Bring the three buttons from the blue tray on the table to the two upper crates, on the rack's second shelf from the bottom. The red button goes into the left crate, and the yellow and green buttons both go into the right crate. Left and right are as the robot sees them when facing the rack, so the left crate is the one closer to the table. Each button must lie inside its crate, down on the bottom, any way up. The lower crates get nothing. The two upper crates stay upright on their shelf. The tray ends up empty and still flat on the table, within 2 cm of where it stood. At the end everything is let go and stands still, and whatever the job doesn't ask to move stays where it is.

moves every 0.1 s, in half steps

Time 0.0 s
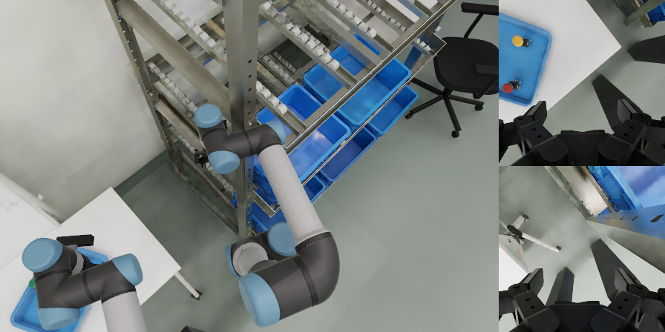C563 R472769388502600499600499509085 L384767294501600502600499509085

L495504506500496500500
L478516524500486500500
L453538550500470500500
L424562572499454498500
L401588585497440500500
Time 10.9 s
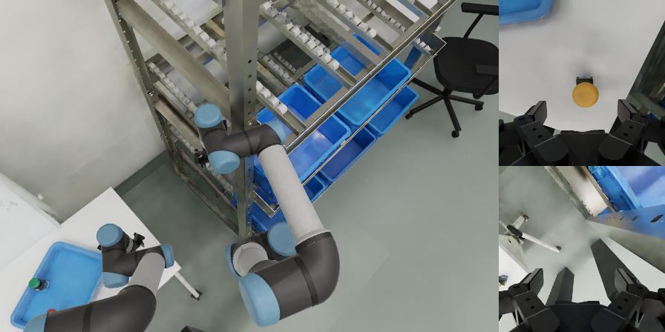C563 R472769388502600499600499509085 L388841325500600499539500592084

L495464496
hold
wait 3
L486500505
L451500515500498500500
L396498526500494500500
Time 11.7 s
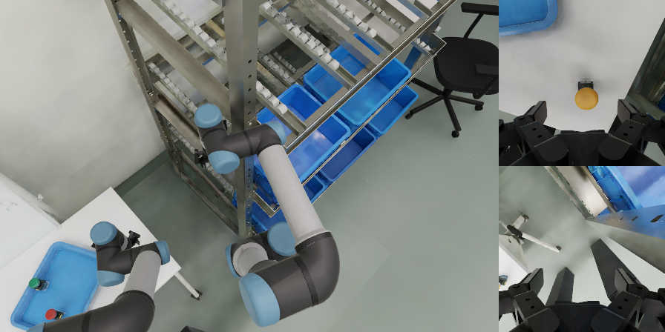C563 R472769388502600499600499509085 L382838327500600500539500592084

L336500524500492500500
L286504512500490500500
L247514484500490500500
L225522450500488500500
L224530413500490500500
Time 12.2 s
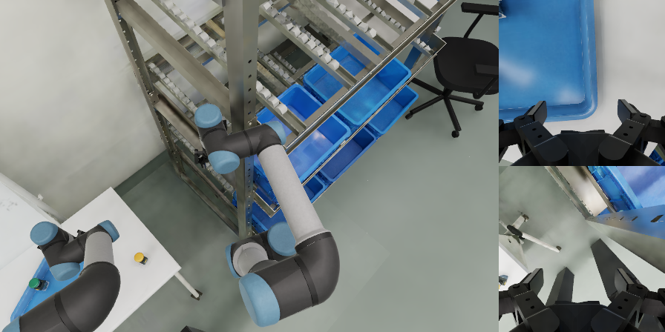C563 R472769388502600499600499509085 L337839327500600501532499595084

L243534385499490498500
L282536373499492498500
L332532382499492498500
L398524417
L456514460
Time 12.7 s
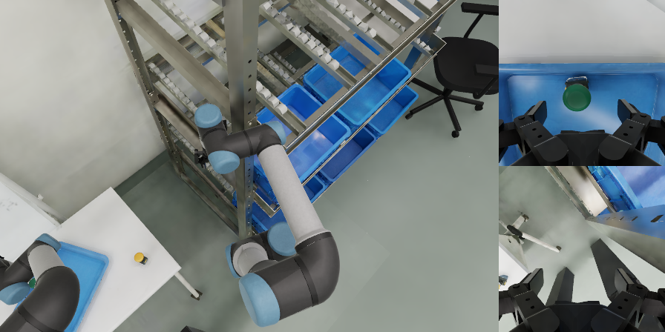C563 R472769388502600499600499509085 L290846301500600501526499597084

L491508489
L502504499
L502504499
hold
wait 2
R492504493500496500500
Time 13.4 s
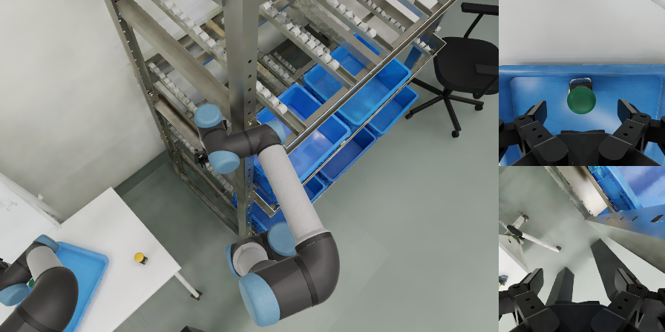C563 R471769388502600499600499509085 L289846301501600500526500597084

R469512473500486500500
R439524444500470500500
R414536412500458500500
R406544386500448500500
R408548366500446500500
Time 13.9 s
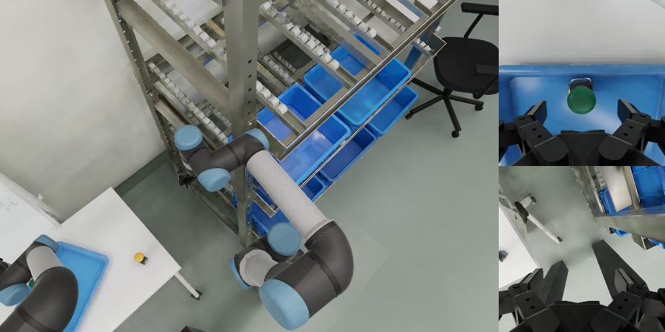C563 R456775371502600499593499536085 L289847301501600500526500597084

R421546359500444500500
R437542364499450498500
R457534386499460498500
R475522426500474500500
R490510467501488502500
